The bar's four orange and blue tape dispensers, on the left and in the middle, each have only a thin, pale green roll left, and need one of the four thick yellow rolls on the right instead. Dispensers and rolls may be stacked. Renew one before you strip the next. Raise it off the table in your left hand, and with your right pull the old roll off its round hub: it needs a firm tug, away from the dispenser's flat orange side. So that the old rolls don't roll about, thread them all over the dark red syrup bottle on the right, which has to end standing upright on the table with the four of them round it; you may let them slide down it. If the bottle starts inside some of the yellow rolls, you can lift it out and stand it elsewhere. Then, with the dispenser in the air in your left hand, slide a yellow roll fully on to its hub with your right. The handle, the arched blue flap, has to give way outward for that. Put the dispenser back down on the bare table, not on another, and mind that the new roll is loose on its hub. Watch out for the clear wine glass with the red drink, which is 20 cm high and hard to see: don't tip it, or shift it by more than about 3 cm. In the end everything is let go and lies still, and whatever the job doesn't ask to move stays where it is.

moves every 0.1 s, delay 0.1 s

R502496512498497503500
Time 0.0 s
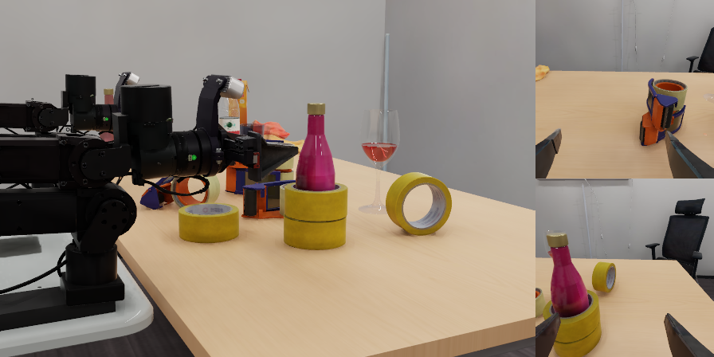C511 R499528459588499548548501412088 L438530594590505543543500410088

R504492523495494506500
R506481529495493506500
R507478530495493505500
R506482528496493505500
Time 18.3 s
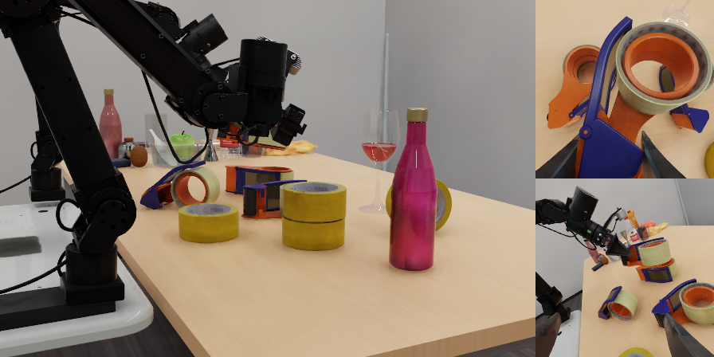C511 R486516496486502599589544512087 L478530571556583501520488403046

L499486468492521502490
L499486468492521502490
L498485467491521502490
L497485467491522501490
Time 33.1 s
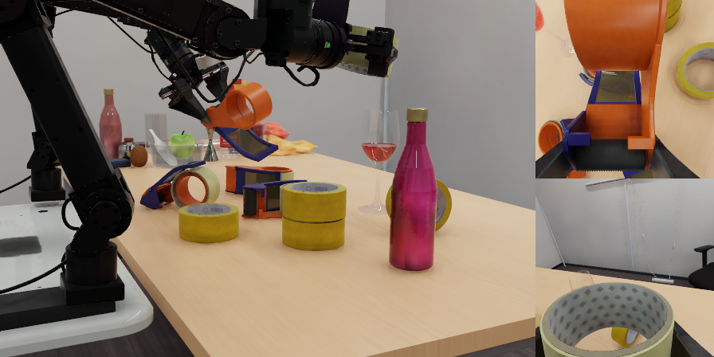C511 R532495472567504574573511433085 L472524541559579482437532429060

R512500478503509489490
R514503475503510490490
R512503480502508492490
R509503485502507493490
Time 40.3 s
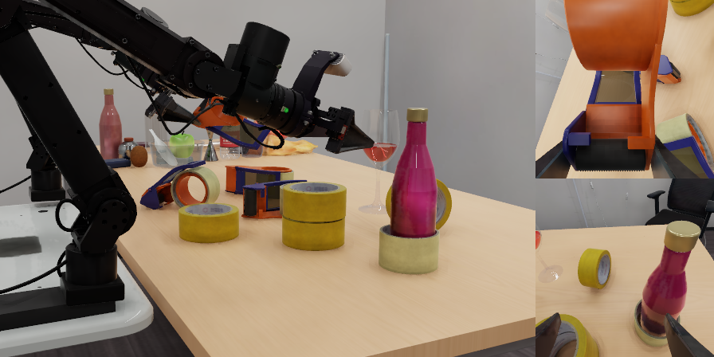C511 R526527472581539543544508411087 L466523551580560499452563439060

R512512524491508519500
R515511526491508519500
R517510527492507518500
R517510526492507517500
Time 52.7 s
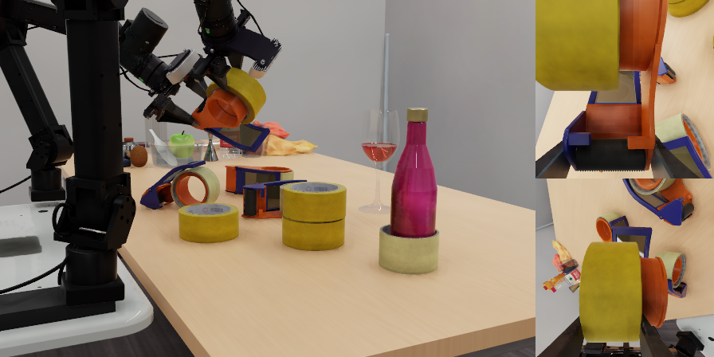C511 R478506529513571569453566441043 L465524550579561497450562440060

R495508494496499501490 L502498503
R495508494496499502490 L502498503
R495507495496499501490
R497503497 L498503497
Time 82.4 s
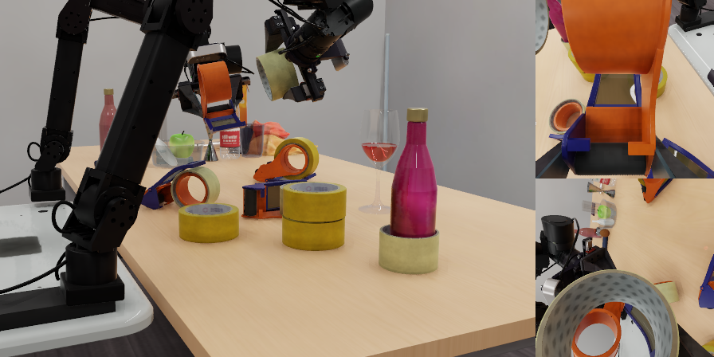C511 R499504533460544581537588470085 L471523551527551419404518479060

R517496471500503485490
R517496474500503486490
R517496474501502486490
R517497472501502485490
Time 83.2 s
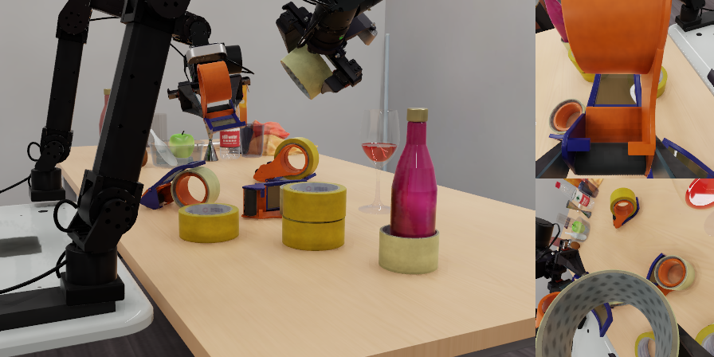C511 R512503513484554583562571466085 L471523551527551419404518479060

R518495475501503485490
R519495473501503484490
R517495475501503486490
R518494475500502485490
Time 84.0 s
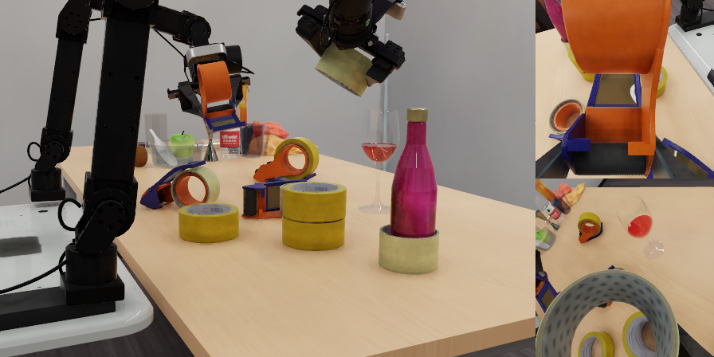C511 R526502492510555583579547460085 L471523551527551419404518479060

R517493476501503485490
R517492476501502485490
R519492474501502484490
R517493476501502486490
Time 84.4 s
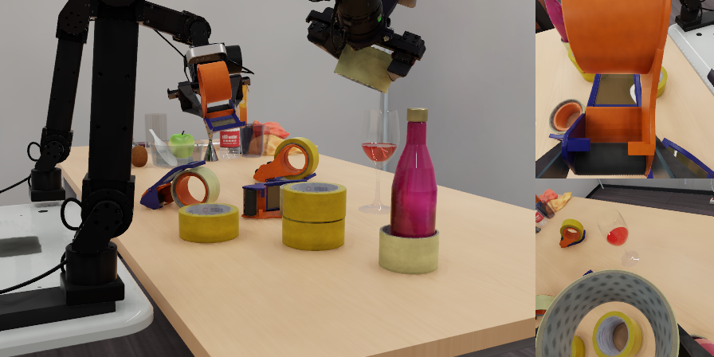C511 R534501481524552582584532456085 L471523551527551419404518479060

R516493477501502485490
R516492478501501485490
R516492478501502486490
R510493488501500490490
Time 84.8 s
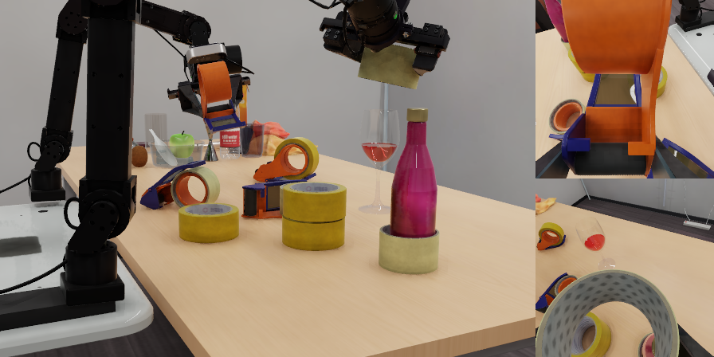C511 R540500471536547581586518452085 L471523551527551419404518479060

R507496491501500492490
R507498491501500492490
R507499489501501493490
R506497492501500493490
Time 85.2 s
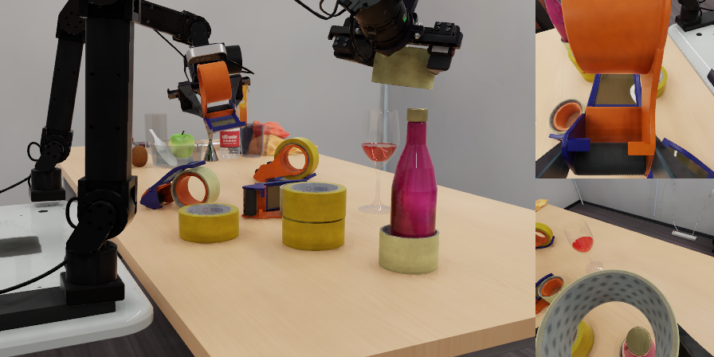C511 R544501466541544580586510450085 L471523551527551419404518479060

R504496494501500494490
R504497495501500495490
R504497495501500495490
R504497495501500495490
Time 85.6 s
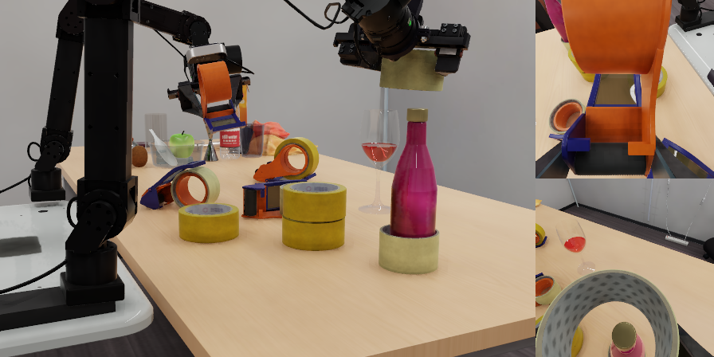C511 R546502463544541579586506449085 L471523551527551419404518479060

R503497495501500495490
R501496498501499496490
R500495500
R499495501
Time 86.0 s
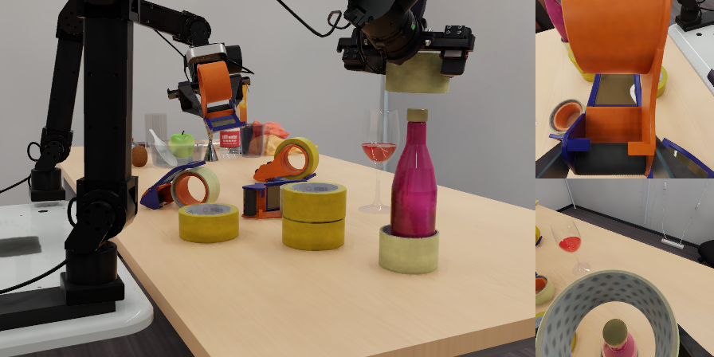C511 R547503462546540579586503449085 L471523551527551419404518479060

R500495501
R500495501
R500495501
R500496500
R500497500
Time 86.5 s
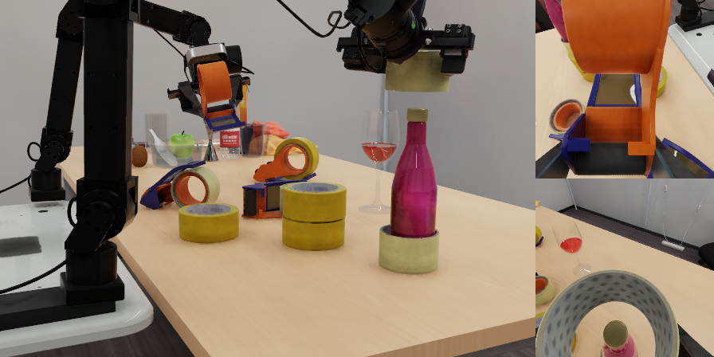C511 R547502462546539580586503449085 L471523551527551419404518479060

R500498500
hold
hold
hold
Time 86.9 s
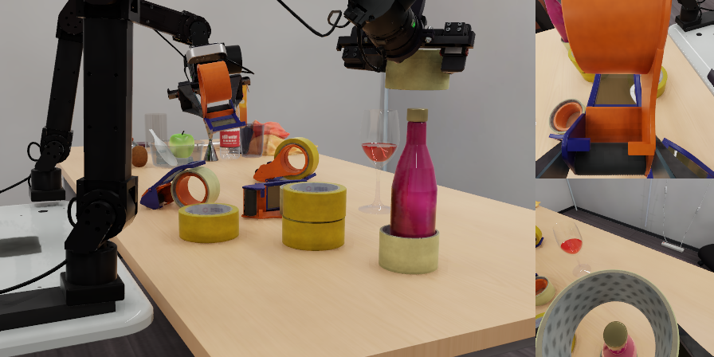C511 R547502462546538580586502449085 L471523551527551419404518479060

hold
R503507505499500501490
R506515510497500503490
R506529509497501503490
R505541503498502503490
R504530500
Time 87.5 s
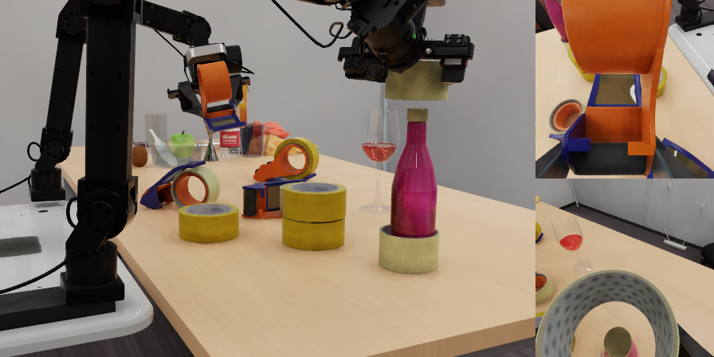C511 R547507465545540580587502450085 L471523551527551419404518479060

R504526499
R502527499
R501529499
R502518500
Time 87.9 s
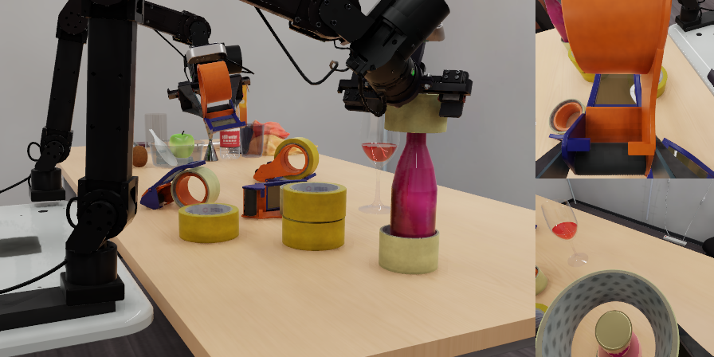C511 R548517465545541579586502450085 L471523551527551419404518479060

R502515500
R502517500
R501519499
R501516499
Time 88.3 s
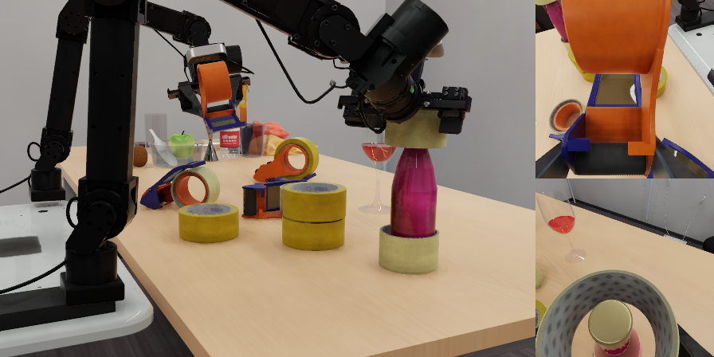C511 R548522465545541579586502450085 L471523551527551419404518479060

R501514500
R501513500
R501514500
R501514499
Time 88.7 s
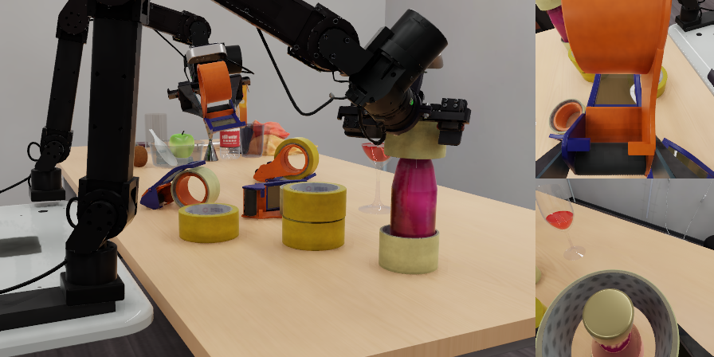C511 R548525465545540579586502450085 L471523551527551419404518479060

R501512499
R500509500
R500507499
R500506499
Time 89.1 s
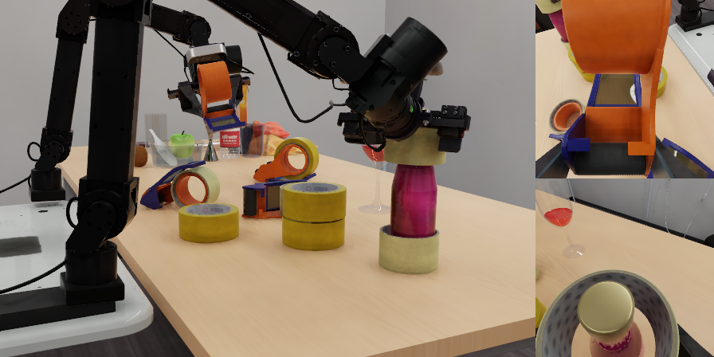C511 R548527465545540579586502450085 L471523551527551419404518479060

R501506499
R501506499
R500505500
R500503500
hold
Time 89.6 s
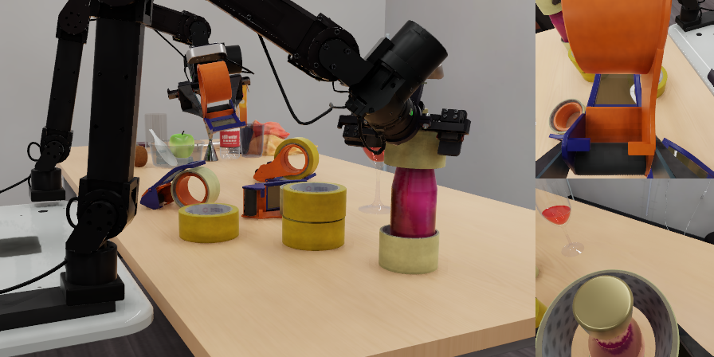C511 R548528465546541579586503449085 L471523551527551419404518479060

hold
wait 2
R500500500500500500514 L504500502502502496490
L509500503504503492490
R495497493 L515500505506506486490
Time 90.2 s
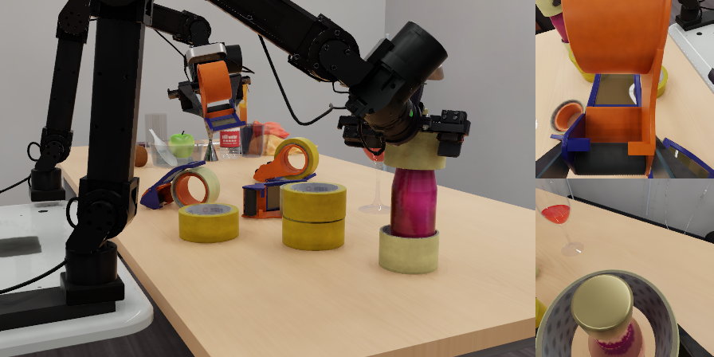C511 R548529465546542579586503449086 L471523551528551419404520480060

R491494485 L519502507509507483490
R484490476 L520502508510508481490
R479488472 L520502508510508481490
R484492482 L513502505507505488490
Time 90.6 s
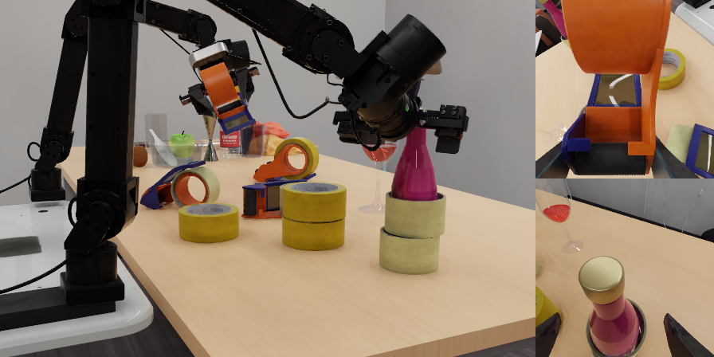C511 R545526458547542578585503448087 L478522553532552421409541491060

R478497497497500503500 L513503506507505488490
R470498506495503505500 L517502507509507484490
R468502516493506507500 L518502507509507483490
R473508523492507509500 L516502506509506485490
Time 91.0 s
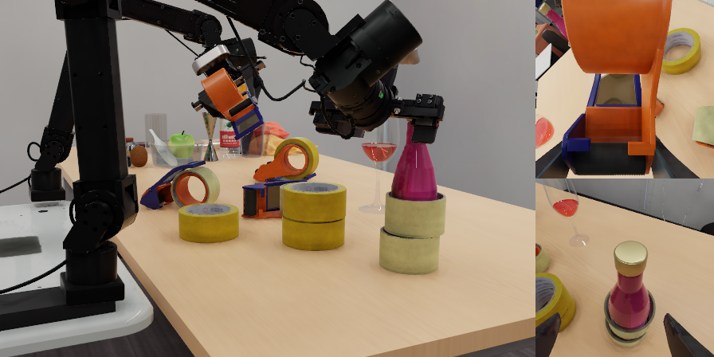C511 R536524457547546575584503446087 L483522555535552422418557501060

R476511526491508510500 L515502506508505487490
R478511525491509509500 L515502506508505487490
R478512525492510509500 L515502506507505487490
R477512525492510509500 L515501506507505487490
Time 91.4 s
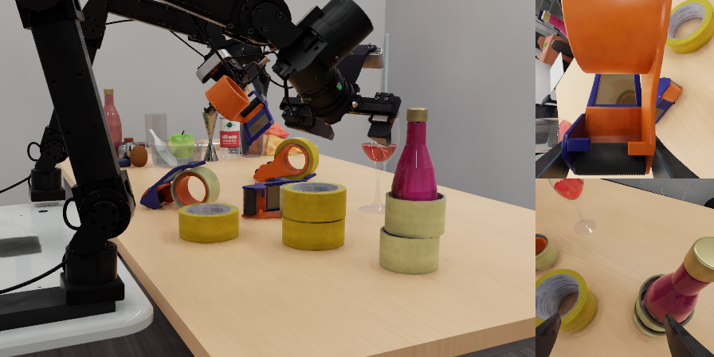C511 R527527468547559565579504439087 L488523557539552424429570512060

R477511524491510509500 L515501506508505487490
R478511524491510509500 L515501506508505487490
R478511523491510509500 L515502506508505487490
R479508523491510508500 L515502506508505487490
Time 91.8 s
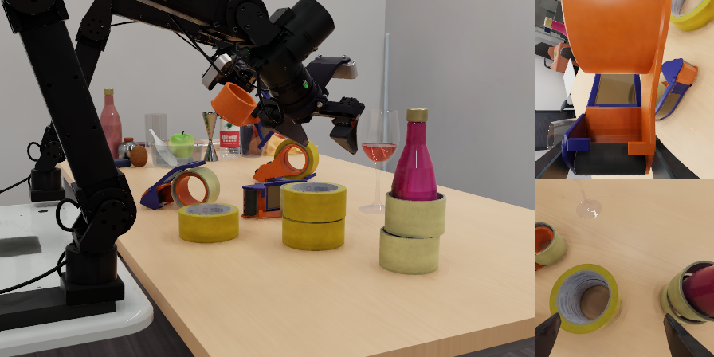C511 R517531480546571554573504432087 L493522558542552425442579522060

R479509523491511508500 L515502507508505486490
R481509520492510508500 L514501507507505487490
R488507511494508505500 L511501505505503491490
R491505508495507504500 L506501503503502496490
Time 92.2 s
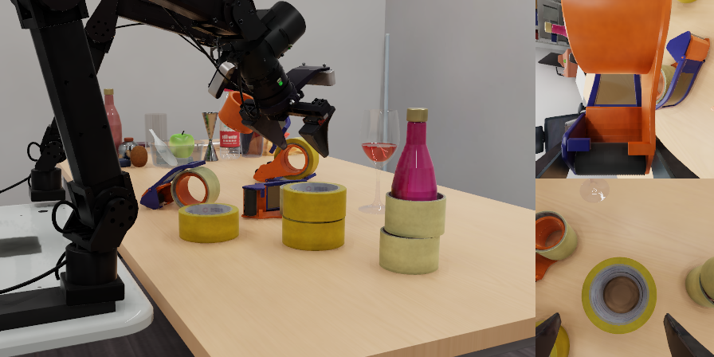C511 R509534490543580542567504426087 L497523560545551426456584531060

R491504509495506504500 L503500501
R490504510495505503500 L502501501
R492504506495505503500 L502502501
R494503504496504502500 L502501501
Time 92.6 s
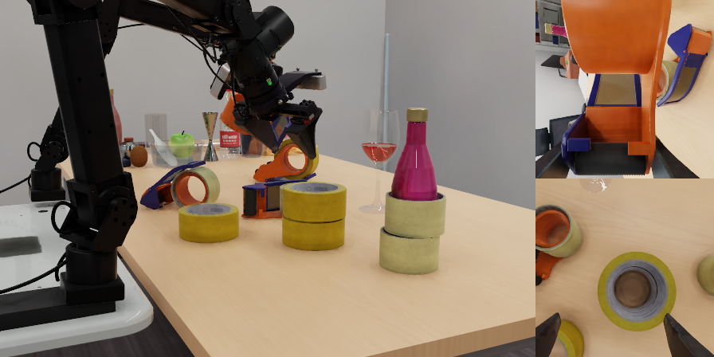C511 R505535495541584536562503422087 L498522560545550426459585533060

R496502503497503501500
R496502503497503501500
R497502502497503501500
R497502502497503501500
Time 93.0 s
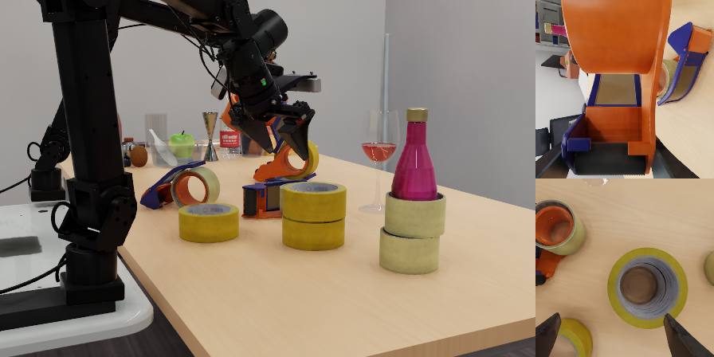C511 R503536497540586532560502420087 L499523561545551427459585533060

R497501502497503501500
R498500500497502501500
R500500497
R501500496
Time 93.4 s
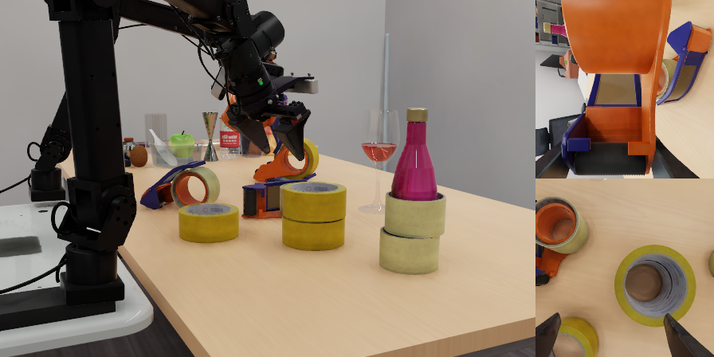C511 R501536499539587530559502419087 L499523561545551427459585533060

R501500497
R502500497
R501500497
R501500498
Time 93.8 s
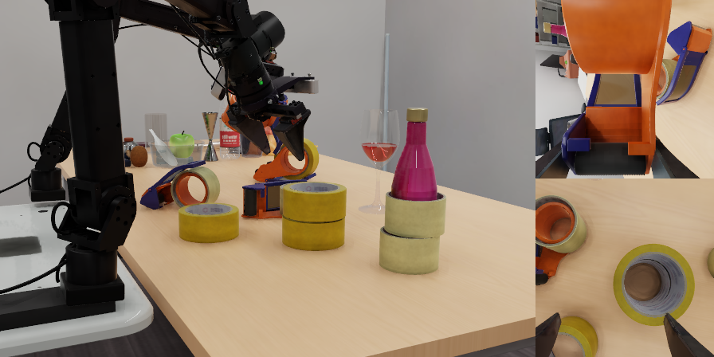C511 R501536498539587529558501419087 L499523561545551427459585533060

hold
hold
hold
hold
R503509502501500500460
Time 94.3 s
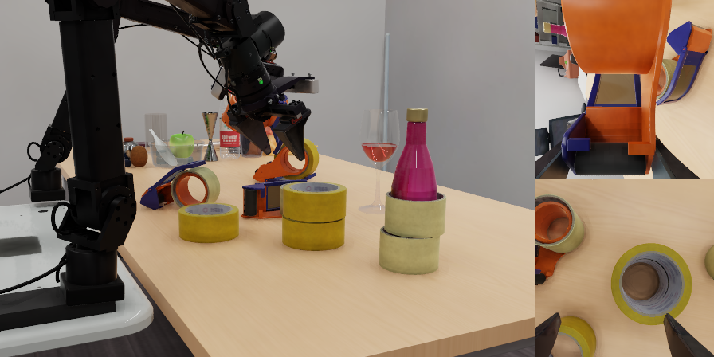C511 R502536498539588528558500419087 L499523561545551427459585533060

R506518504501500500460
R509523506502500500467
R508520507502499500486
R507515508502499499495
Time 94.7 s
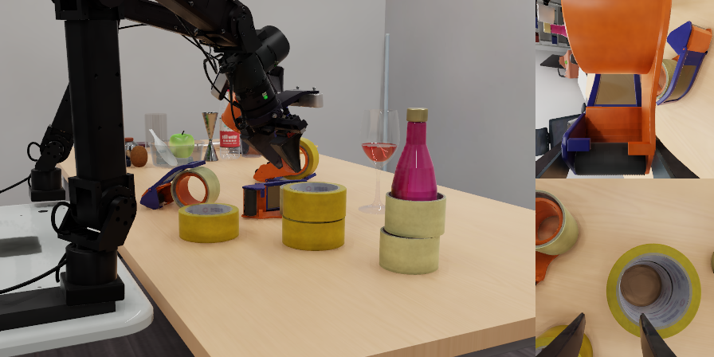C511 R504543499539588528557500418043 L499523561545551427459585533060

R505511506
R505510505
R504509504
R503508504
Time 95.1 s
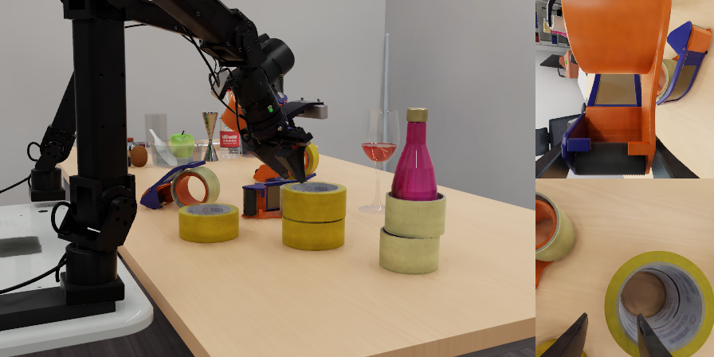C511 R506547501540587529557501418041 L499523561545551427459585533060

R503507504
R503508504
R503508503
R501506503
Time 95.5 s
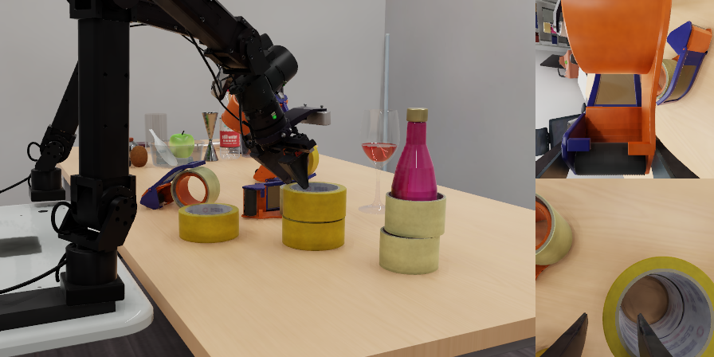C511 R507550502540587529557500418041 L499523561545551427459585533060

R501503502
R500502501
R499502501
R499502501
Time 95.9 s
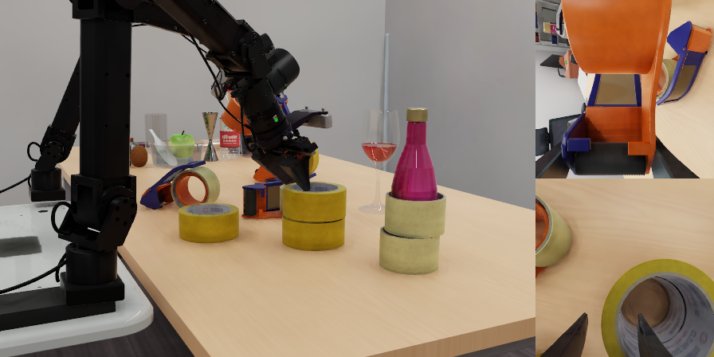C511 R508551502540587529557501418041 L499523561545551427459585533060

R499501501
hold
hold
hold
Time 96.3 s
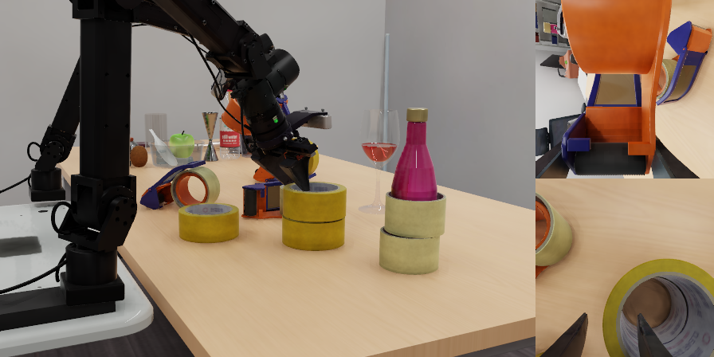C511 R508551502540587529558501418041 L499523561545551427459585533060

R500500500500500500460
R500500500501500500460
R500500500501500500475
R499501500500500501488
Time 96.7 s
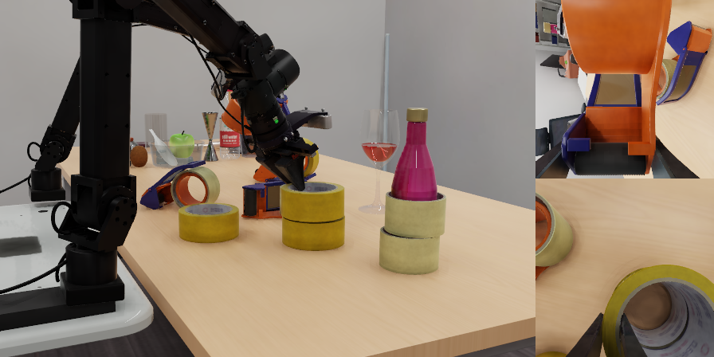C511 R508551502540587530558501419013 L499523561545551427459585533060

R499501500500500501489
R499500499500500501489
R499500499500500501489
R499490500
R499479500
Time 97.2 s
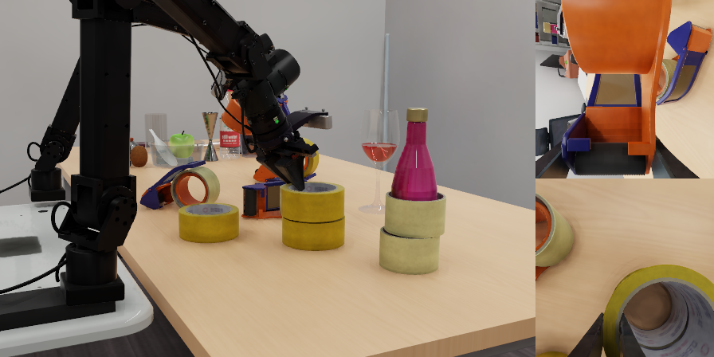C511 R507551502539587530558502419012 L499523561545551427459585533060

R496461505502498500490
R494446511505496500490
R486441518508492502490
R479444521510490505490
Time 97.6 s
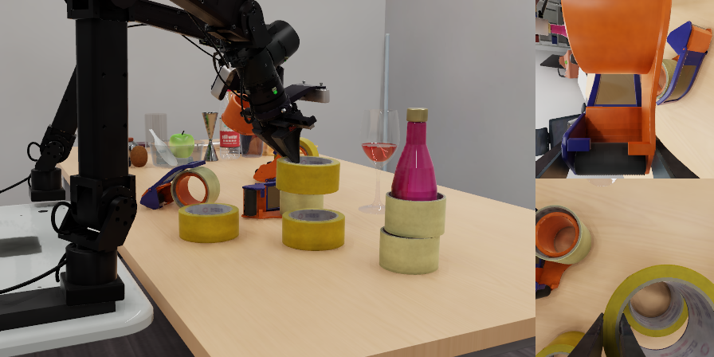C511 R505537505535587534561506421012 L499523561545551427459585533060

R474447524511488507490
R473447526512487507490
R472451528513486507490
R470457530513485508490
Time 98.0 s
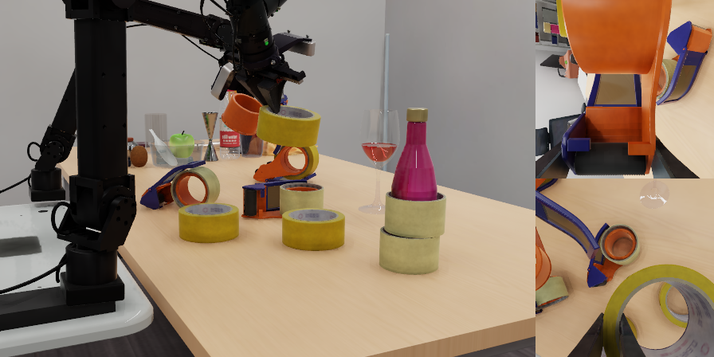C511 R496517514520584551570524433012 L499523561545551427459585533060

R469464531513484508490
R469469531514484508490
R476478524511488506490
R484485518509492503490
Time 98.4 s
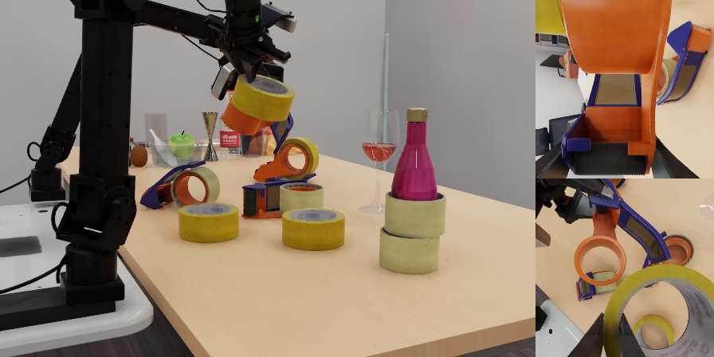C511 R485505524500576564577541451012 L499523561545551427459585533060

R490489513507494501490
R493489512507495501490
R494490511506496501490
R495489511506496500490
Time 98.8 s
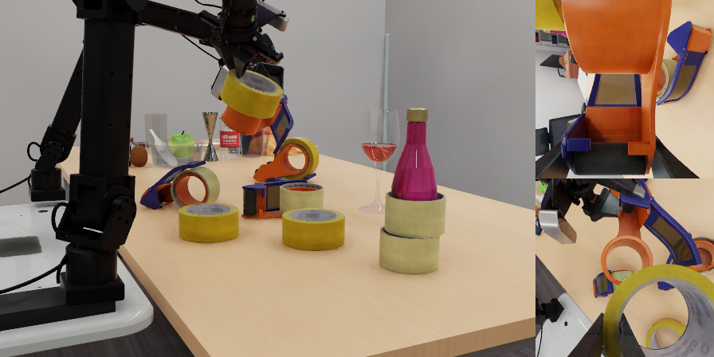C511 R480504528492573568578547458012 L499523561545551427459585533060

R494488511506496500490
R494488511507496500490
R495488510506497500490
R498490508505498499490
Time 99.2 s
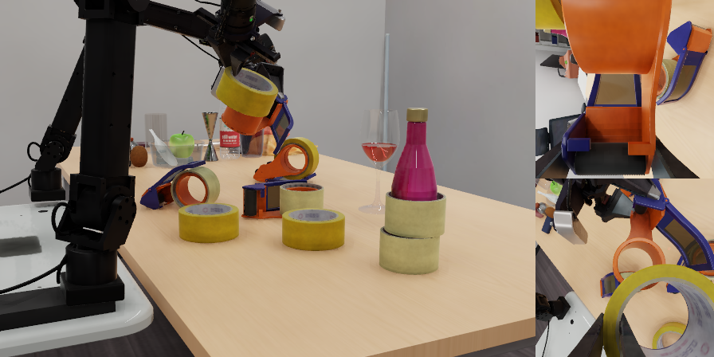C511 R478503530489571570578550462012 L499523561545551427459585533060

R499492506504499499490
R500492505504499499490
R500492505504499499490
R500492505504499499490
R500492505504499499490
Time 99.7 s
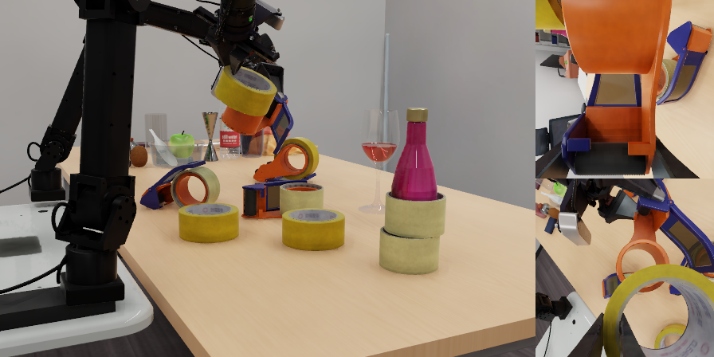C511 R478502531488570570578550463012 L499523561545551427459585533060

R500493503503499499490
R500495502
R500497501
hold
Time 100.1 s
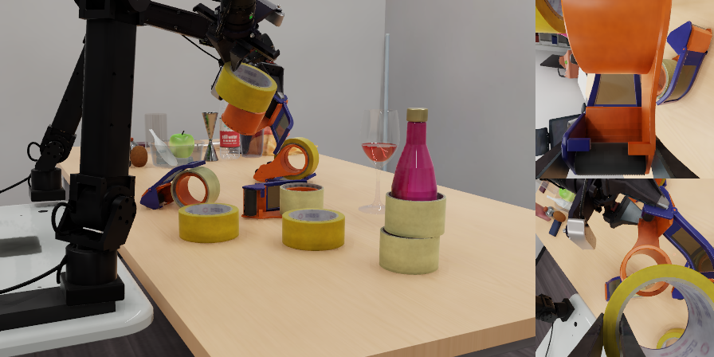C511 R478501531488568572578551465012 L499523561545551427459585533060

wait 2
R501501513498501496490
R503501527496502494490
R505504533494503492490
R507506527493505493490
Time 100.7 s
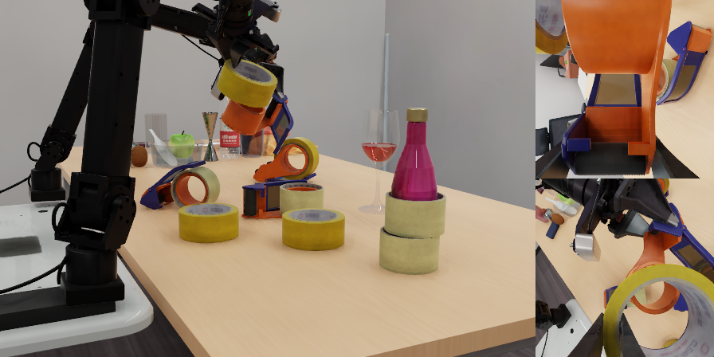C511 R478500539492570571582546465012 L499523561545551427459585533060

R506506515494505495490
R502509506496503498490
R499513502497502499490
R501514500
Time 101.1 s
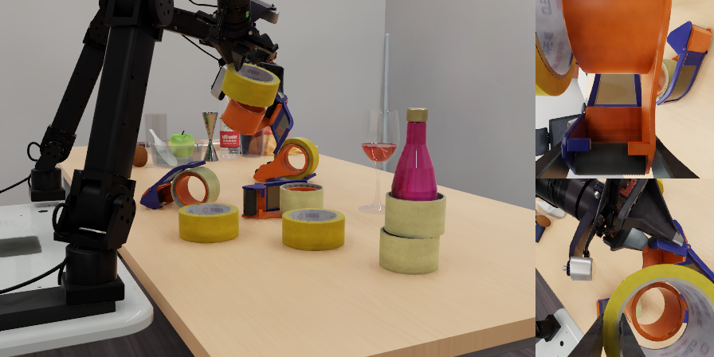C511 R479502546497573568583540461012 L499523561545551427459585533060

R503512499
R506507498
R506506496
R505505496502501503490
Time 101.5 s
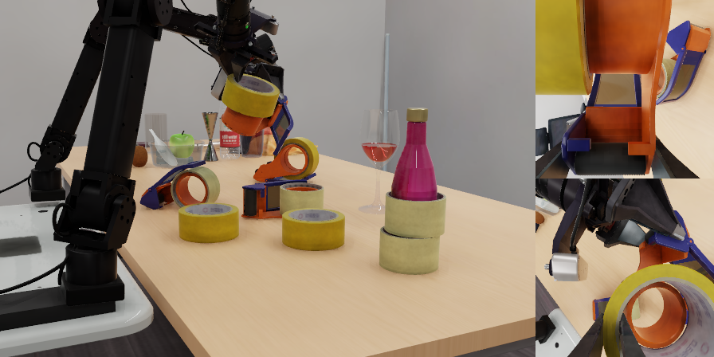C511 R479507546497574567583539460012 L499523561545551427458584534060

R505502496504501506490
R505500497505500509490
R504499497505500510490
R501501499504501506490
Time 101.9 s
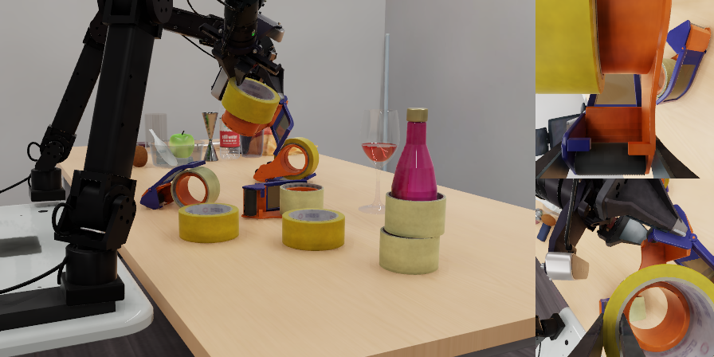C511 R480508546489570570579549463012 L499523561545551427458584534060

R499503500502501503490
R497504502
R496505502501501502490
R498503501
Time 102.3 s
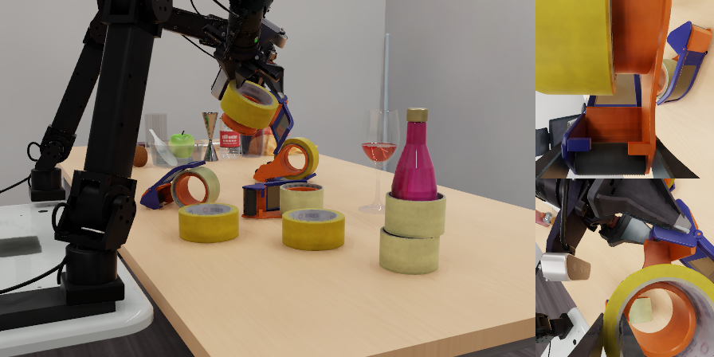C511 R479509547486568572577554465012 L499523561545551427459585533060

hold
R500497499
R500498498
R500498498
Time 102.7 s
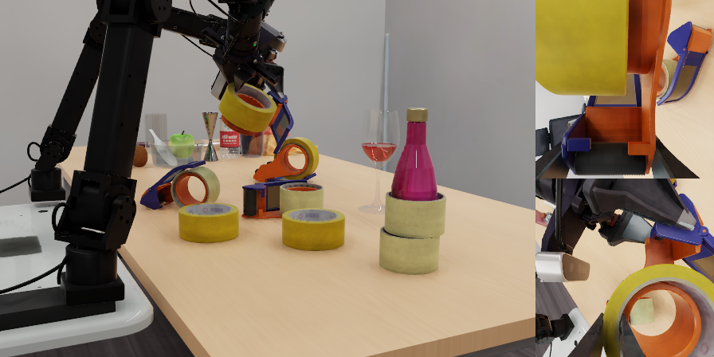C511 R479510547486567573576554465012 L499523561545551427459585533060

R500498499
hold
hold
R500500499499500500519
R500500499499500500519
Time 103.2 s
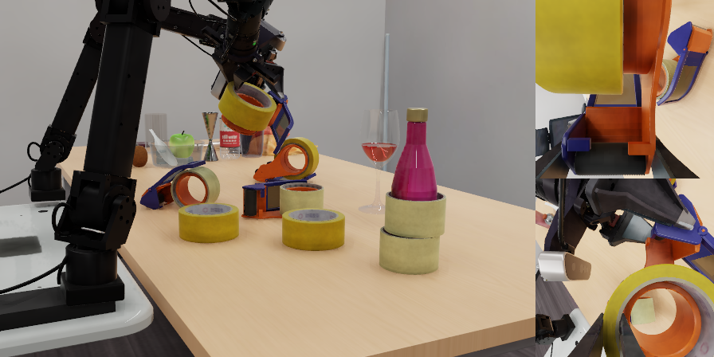C511 R479510547486567573576555465013 L499523561545551427459585533060

R500500499500500500514
R500503499 L499498499
R500504499 L499498498
R500504499 L499498498
